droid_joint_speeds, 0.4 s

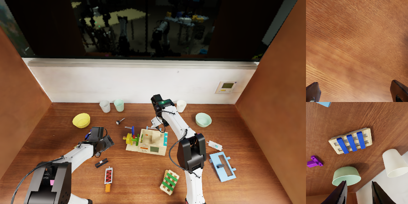R joints 21 121 114 -70 29 -95, 459 -163 177, 35 -37 -86, 89 41 19, 24. L joints -3 89 44 -16 0 -37, 349 235 58, 48 -2 -88, 50 -81 30, 71. Camera -57 -32 886, 69 -3 -73, -1 -100 3

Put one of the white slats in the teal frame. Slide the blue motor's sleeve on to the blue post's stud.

[-0.23, -0.22, -0.42, 0.29, 0.04, 0.08, 0.74, -0.08, -0.16, -0.23, 0.27, -0.29, 0.16, 0.24]
